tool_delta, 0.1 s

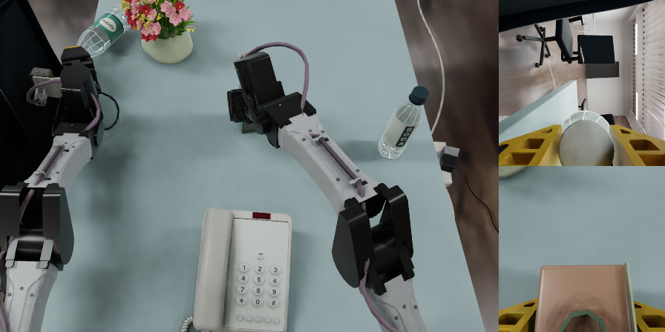R 35 760 619, -13 69 71, 98 -1 18, 46. L -360 791 752, -35 8 93, 5 -99 11, 31. Camera 854, 4 86 52, 100 -4 0

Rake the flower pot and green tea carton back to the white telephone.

R499498501501500500490 L500500500500500500469
